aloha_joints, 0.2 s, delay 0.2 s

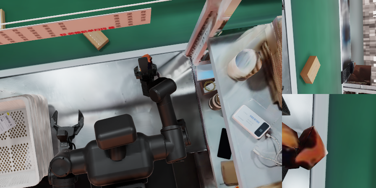R joints -1 -6 4 -124 -42 82 -41, 454 -187 114, 60 -4 -80, 2 -100 6, 76. L joints 73 10 8 -149 8 -3 -3, 268 234 263, 96 -11 -25, -12 -99 -1, 108. Camera -11 -88 1992, 17 -3 -99, -15 -99 0
[1.269, 0.166, 0.134, -2.602, 0.148, -0.048, -0.056, 1.00, -0.023, -0.112, 0.065, -2.172, -0.734, 1.431, -0.719, 0.70]

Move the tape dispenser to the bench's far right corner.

[1.269, 0.166, 0.134, -2.602, 0.148, -0.048, -0.056, 1.00, -0.050, -0.025, -0.238, -2.105, -0.567, 1.525, -0.534, 0.32]
